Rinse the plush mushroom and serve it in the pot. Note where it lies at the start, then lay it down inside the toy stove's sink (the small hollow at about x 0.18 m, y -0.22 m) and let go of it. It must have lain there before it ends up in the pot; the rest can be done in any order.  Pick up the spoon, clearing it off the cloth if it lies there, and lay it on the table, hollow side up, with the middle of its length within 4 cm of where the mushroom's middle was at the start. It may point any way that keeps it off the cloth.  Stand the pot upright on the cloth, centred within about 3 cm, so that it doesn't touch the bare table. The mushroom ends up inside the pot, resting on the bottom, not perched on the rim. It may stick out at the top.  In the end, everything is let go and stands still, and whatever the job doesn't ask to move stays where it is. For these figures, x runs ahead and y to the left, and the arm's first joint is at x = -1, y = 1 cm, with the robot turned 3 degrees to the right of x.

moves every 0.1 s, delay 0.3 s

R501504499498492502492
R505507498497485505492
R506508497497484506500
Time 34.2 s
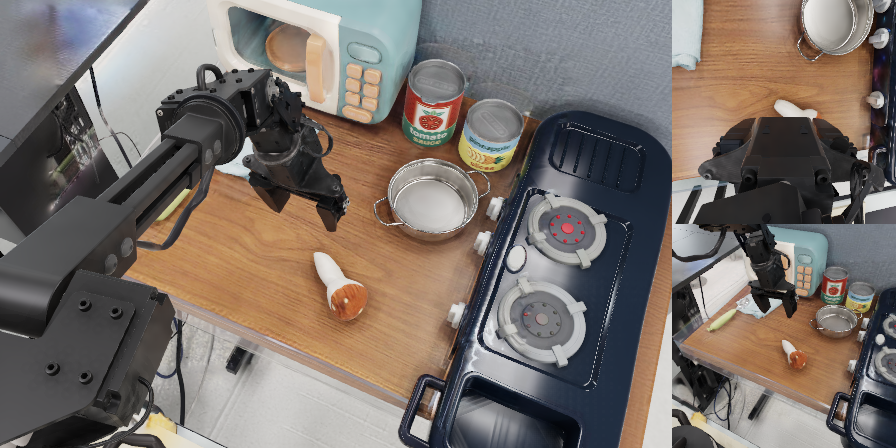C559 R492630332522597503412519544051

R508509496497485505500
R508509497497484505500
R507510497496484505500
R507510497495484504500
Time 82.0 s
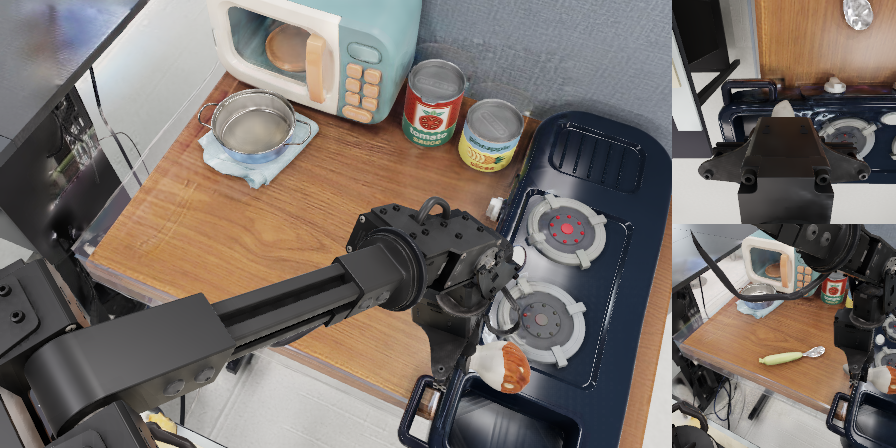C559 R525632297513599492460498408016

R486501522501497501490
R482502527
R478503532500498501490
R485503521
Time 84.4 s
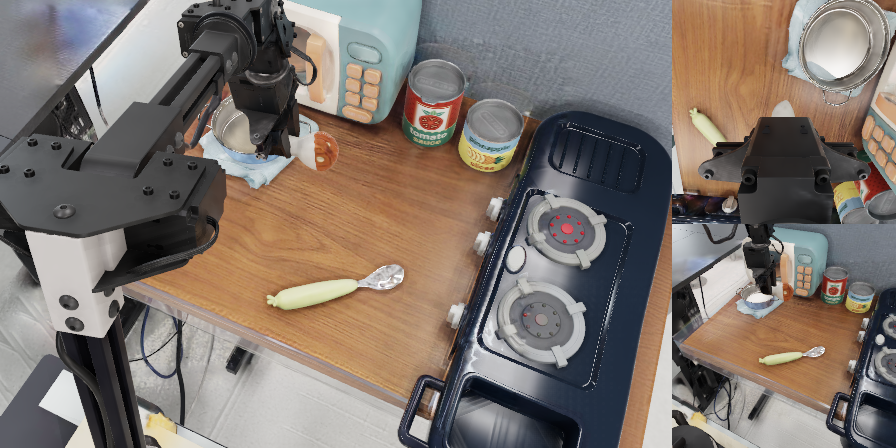C559 R486632353507600498474499403016

R486507518500498501490
R486507521500498501490
R485508522500498501490
R485509518
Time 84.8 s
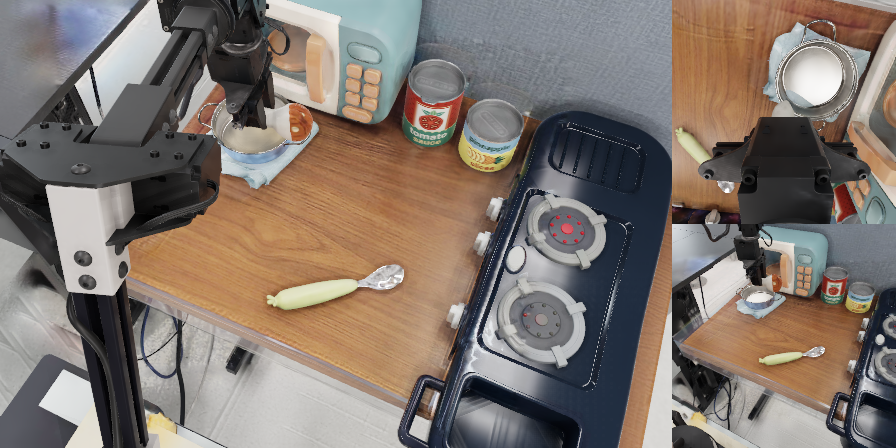C559 R478632363505600499478500402016

R490507513499499501490
R494510507
R497513504499499501490
R497513503
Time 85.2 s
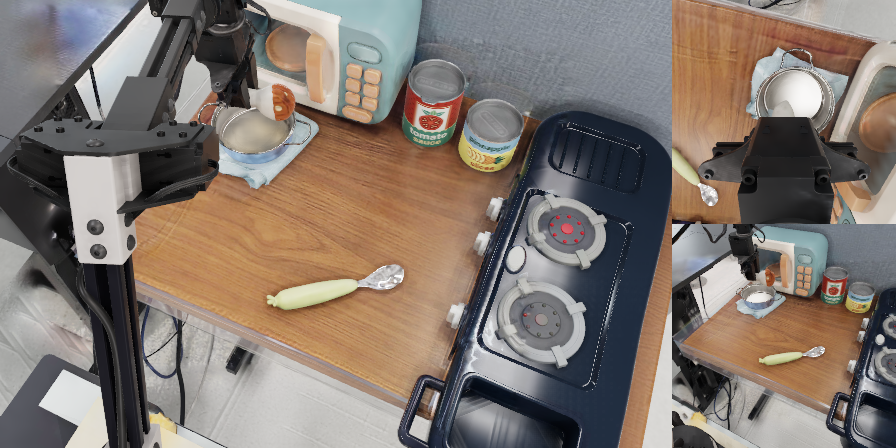C559 R474633370504600499481500402016

R497511503
R497509504501499501490
R497509505
R498510504
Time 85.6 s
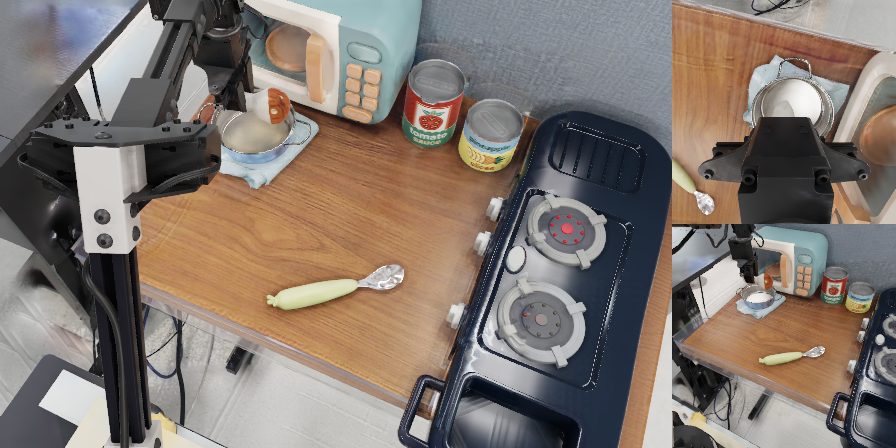C559 R472637371502600497481497402016

R498508503
R499506502
R500503501
R500502501
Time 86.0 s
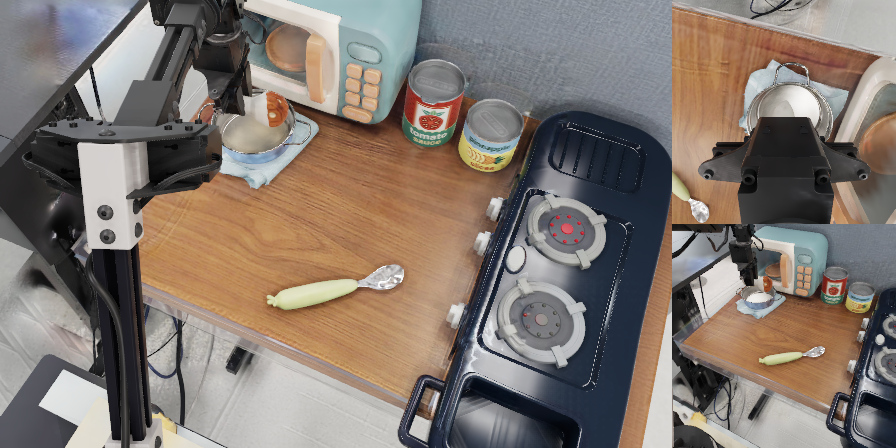C559 R472639372502600497482498402016

R500502501
R500502501
R500502501
R500502500
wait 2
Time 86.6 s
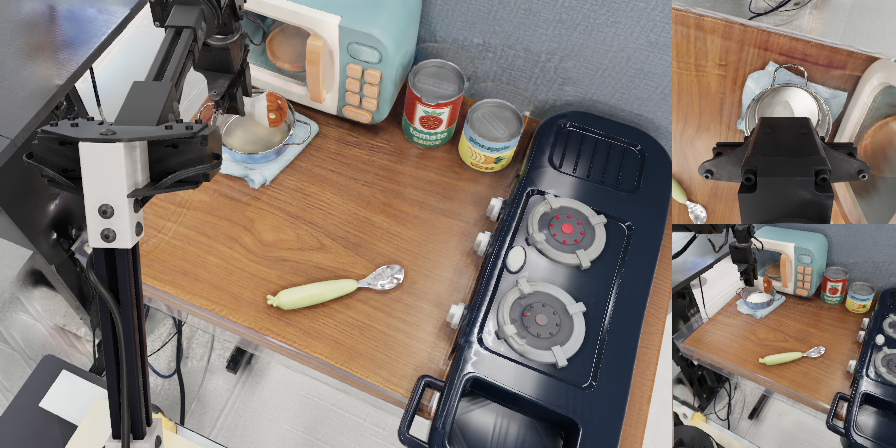C559 R472640373502600498482498402016

hold
R499508500
R498513500
R498514500
R498510499
R499507499
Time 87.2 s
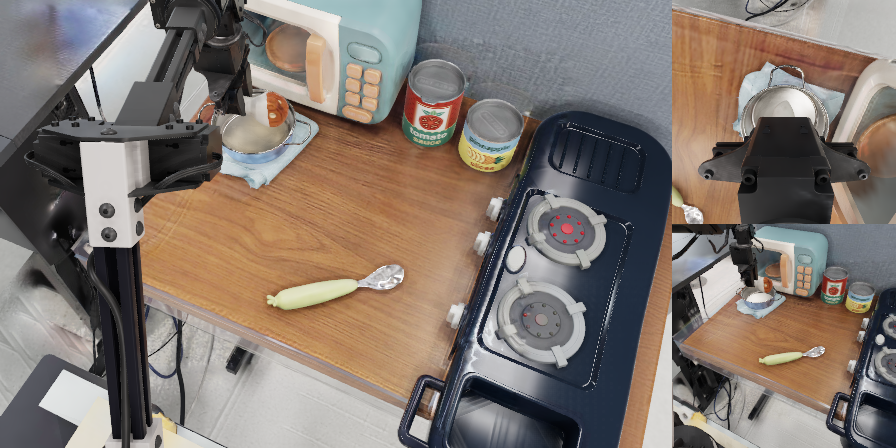C559 R472641373502600500482500402016

R499507499
R499508499
R499509499
R499509499
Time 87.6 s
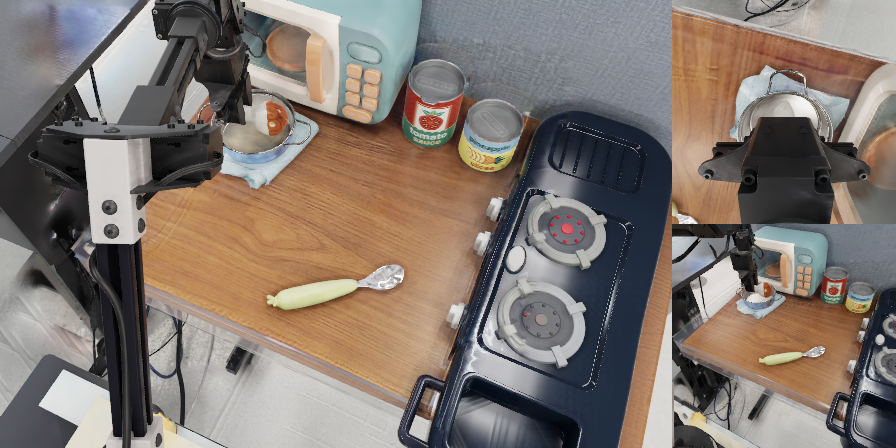C559 R471645374502600499482500402016

R499508499
R499505499
R499502499
hold
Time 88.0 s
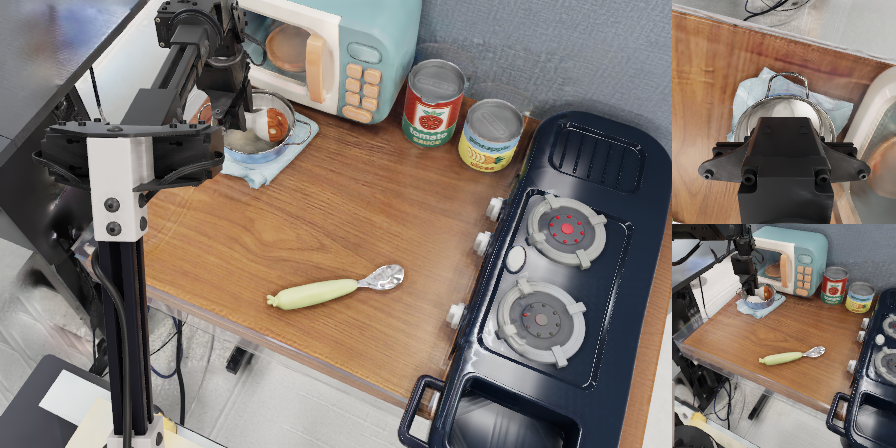C559 R471648374502600499482500402016

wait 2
R499500499499500501514
R499500499499500501511
R500501499500500500508
hold
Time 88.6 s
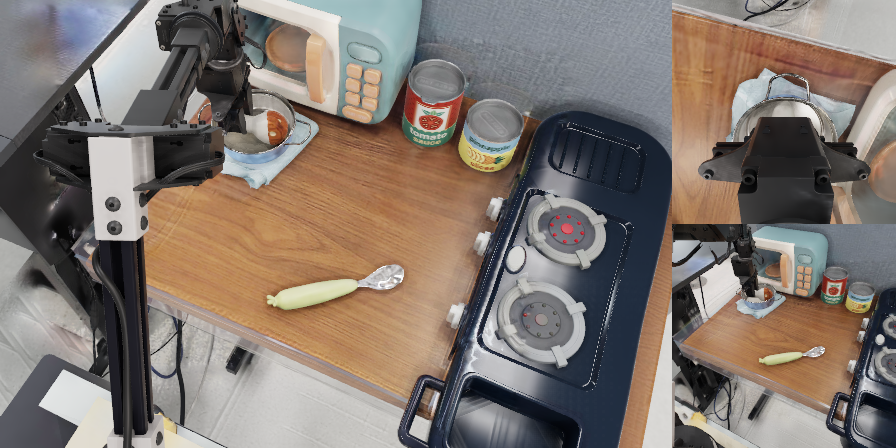C559 R471649373501600499482499402017

hold
hold
R500486500
R501474501
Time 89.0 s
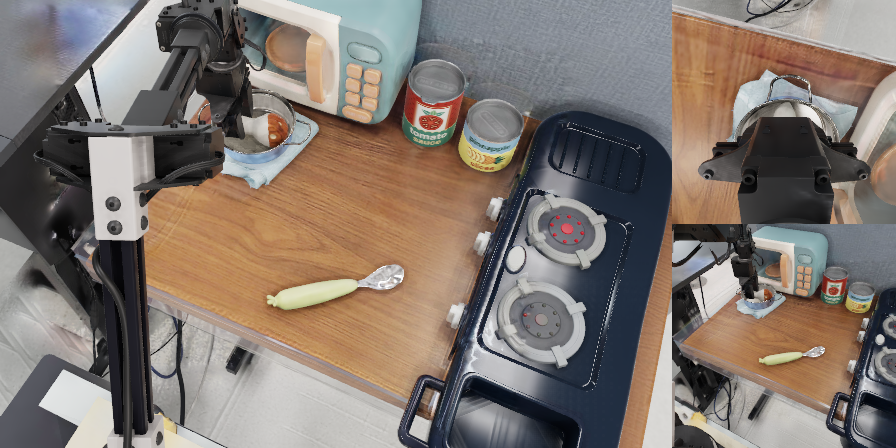C559 R471649373501600498482499402026

R503460502
R503448504
R503453504
R504462503
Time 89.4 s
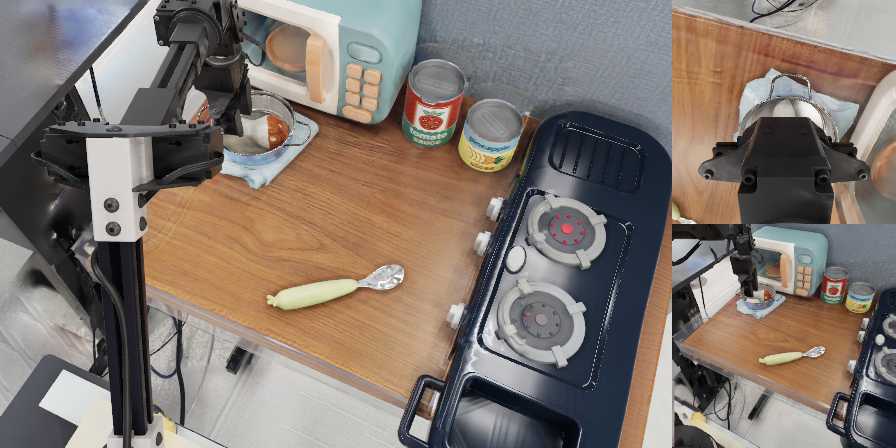C559 R470645372501600496482496402026

R504479501
R503492501
R502498500
R502498499
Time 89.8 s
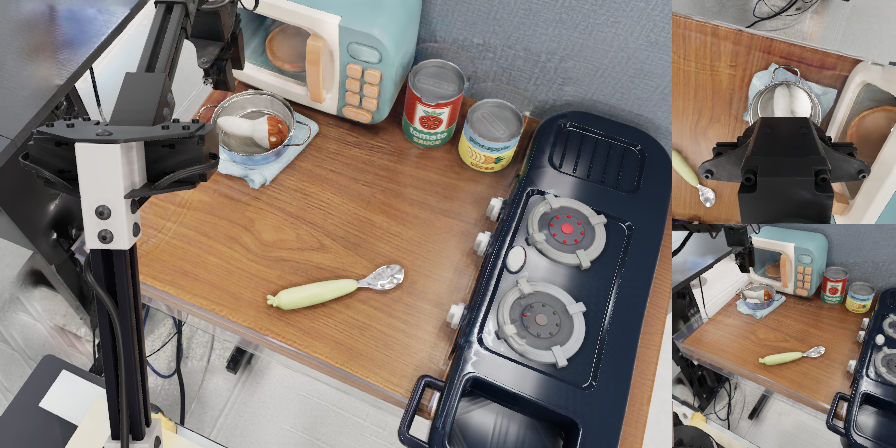C559 R470629374500600497482498402026

R503498500
R503499500
R502499500
hold
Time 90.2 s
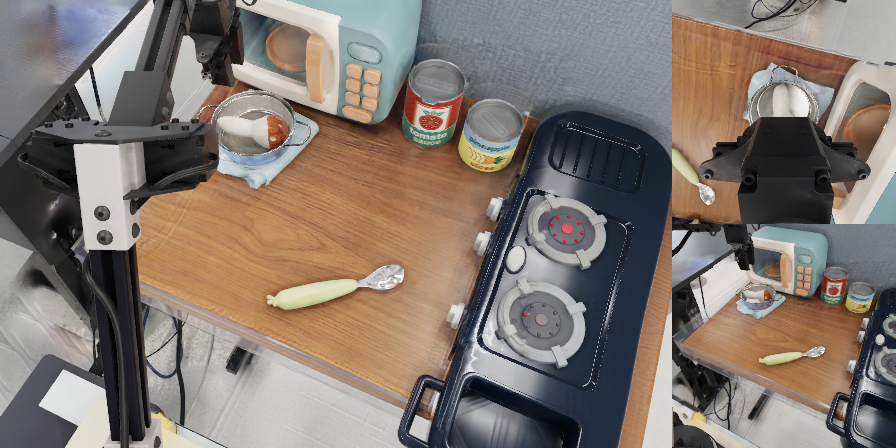C559 R470628374500600498482498402026

hold
hold
hold
hold
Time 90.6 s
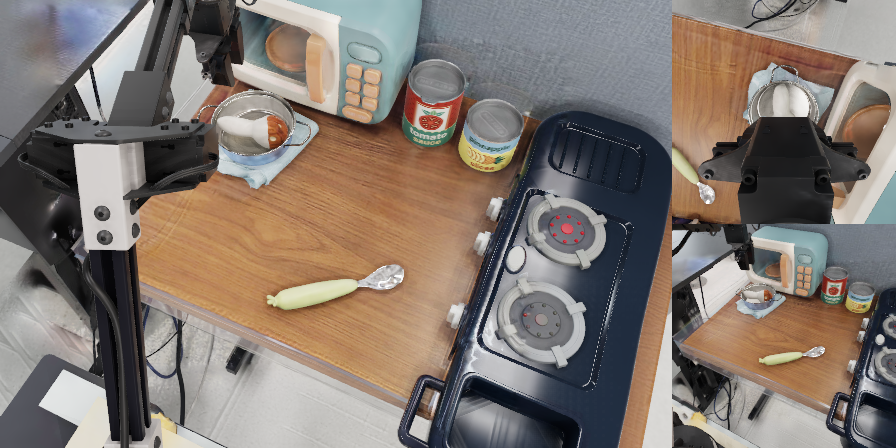C559 R470628374500600498483498402026

hold
hold
hold
hold
